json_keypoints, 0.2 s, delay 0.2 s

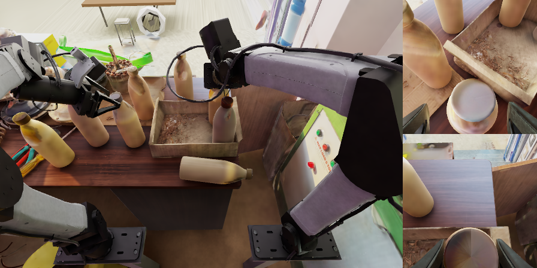R 415 -77 200, 77 -1 -64, -1 -100 0, 41. L 326 236 204, 50 -59 -64, -76 -64 -1, 65. Camera -97 -19 568, 62 0 -78, -1 -100 -2
{"right": {"points": [322.7, -76.4, 277.0, 415.0, -46.9, 200.1, 414.6, -107.4, 200.1]}, "left": {"points": [265.6, 306.0, 281.0, 293.3, 208.4, 204.1, 358.0, 263.0, 204.8]}}

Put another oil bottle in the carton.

{"right": {"points": [326.8, -78.3, 274.0, 418.7, -66.7, 197.0, 418.9, -86.7, 196.9]}, "left": {"points": [274.7, 291.6, 267.6, 303.7, 195.9, 190.3, 364.1, 247.8, 189.7]}}
